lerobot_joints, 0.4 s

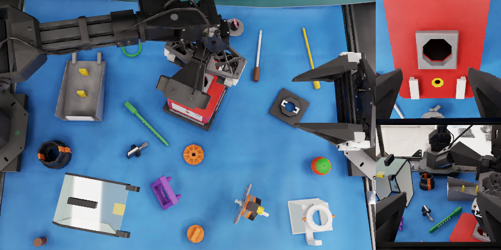R joints 1 -54 70 -1 -16 -1, 2 -181 292, 1 100 -2, 100 -1 3, 68. L joints 11 33 -27 -5 81 127, 111 -35 136, 0 -1 -100, 41 91 -1, 63. Camera -153 3 790, 22 -1 -97, 1 -100 1
{"right_j1.pos": 0.6, "right_j2.pos": -54.3, "right_j3.pos": 70.2, "right_j4.pos": -1.4, "right_j5.pos": -15.5, "right_j6.pos": -1.4, "right_grip.pos": 100, "left_j1.pos": 11.0, "left_j2.pos": 33.1, "left_j3.pos": -26.8, "left_j4.pos": -5.3, "left_j5.pos": 81.0, "left_j6.pos": 127.0, "left_grip.pos": 92}

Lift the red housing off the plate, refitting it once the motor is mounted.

{"right_j1.pos": 0.6, "right_j2.pos": -54.3, "right_j3.pos": 70.2, "right_j4.pos": -1.4, "right_j5.pos": -15.5, "right_j6.pos": -1.4, "right_grip.pos": 100, "left_j1.pos": 10.9, "left_j2.pos": 33.9, "left_j3.pos": -23.5, "left_j4.pos": -5.3, "left_j5.pos": 77.8, "left_j6.pos": 127.2, "left_grip.pos": 94}
